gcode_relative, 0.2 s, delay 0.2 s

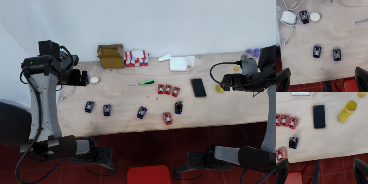R 270 -352 327, 48 -1 -88, 0 -100 2, 98. L 274 359 316, 45 1 -89, 1 -100 0, 98. Camera -111 48 849, 53 3 -85, 5 -100 -1

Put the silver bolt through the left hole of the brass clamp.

T2 G91 G1 X24.0 Y-18.6 Z-9.5 A-0.6 B2.7 C-3.4 S35.5
